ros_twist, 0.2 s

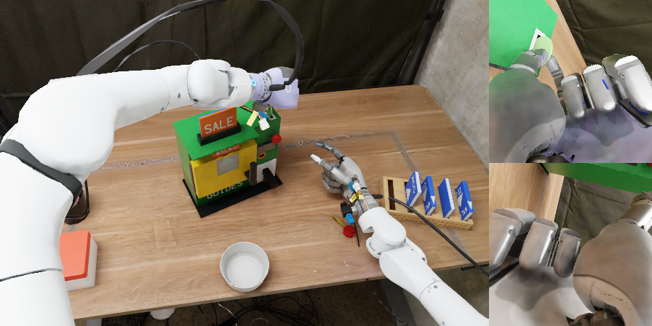R 641 -208 116, 53 85 7, -75 42 52, 95, tips -76 -106 229, -77 -221 229, -30 -142 132, -9 -145 129, 10 -152 121. L 696 -91 265, 70 12 -71, 27 -96 10, 0, tips -48 168 209, -49 176 211, -24 157 120, -4 160 116, 15 165 107. Camera 35 94 876, 62 -11 -77, -18 -98 0

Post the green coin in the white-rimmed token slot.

right_twist: {linear: {x: 0.000, y: 0.000, z: 0.000}, angular: {x: 0.00, y: 0.00, z: 0.00}}
right_gripper: {position: 0.095}
right_thumb: {thumb_x: 0.000, thumb_y: 0.000, thumb_z: 0.000}
right_index: {index_x: 0.000, index_y: 0.000, index_z: 0.000}
right_middle: {middle_x: 0.000, middle_y: 0.000, middle_z: 0.000}
right_ring: {ring_x: 0.000, ring_y: 0.000, ring_z: 0.000}
right_little: {little_x: 0.000, little_y: 0.000, little_z: 0.000}
left_twist: {linear: {x: 0.000, y: 0.002, z: 0.003}, angular: {x: 0.00, y: 0.00, z: 0.00}}
left_gripper: {position: 0.000}
left_thumb: {thumb_x: 0.000, thumb_y: 0.000, thumb_z: 0.000}
left_index: {index_x: 0.000, index_y: 0.000, index_z: 0.000}
left_middle: {middle_x: 0.000, middle_y: 0.000, middle_z: 0.000}
left_ring: {ring_x: 0.000, ring_y: 0.000, ring_z: 0.000}
left_little: {little_x: 0.000, little_y: 0.000, little_z: 0.000}
